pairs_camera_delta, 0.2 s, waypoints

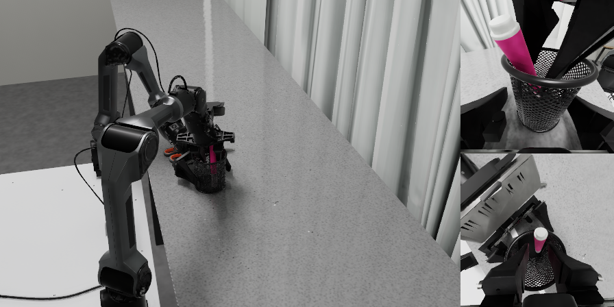R -49 7 1307, 17 64 75, 98 -4 -19, 34. L -50 51 1335, 58 62 -53, -80 32 -51, 99. Camera 808, 0 -84 -55

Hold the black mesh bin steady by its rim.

R: position x=+3 y=+1 z=+4 rotation rx=+0.3 ry=-0.3 rz=+0.2 grip=-1 | L: position x=-4 y=+3 z=+0 rotation rx=-0.1 ry=+0.8 rz=+0.5 grip=+1
